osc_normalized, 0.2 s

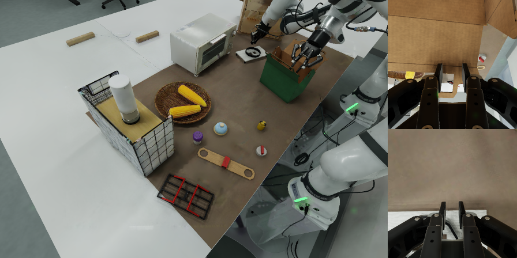R 733 -222 60, 31 -12 -94, -35 -94 0, 20. L 365 106 216, 6 64 -77, -100 9 0, 29. Camera 241 956 716, 35 -45 -82, -73 -68 6

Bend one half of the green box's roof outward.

[0.000, 0.000, 0.000, 0.000, 0.000, 0.000, 0.55, -0.005, -0.022, 0.009, -0.061, 0.011, 0.000, 0.33]
